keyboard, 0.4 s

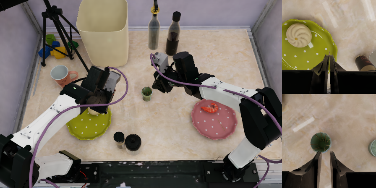R 48 835 499, -74 55 39, 51 9 85, 13. L -150 829 391, 22 88 41, 89 -1 -46, 0. Camera 953, -1 88 48, 100 1 0

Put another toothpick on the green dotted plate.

R> d2 f23 s3 k1 l1 L> a5 f7 s4 q1
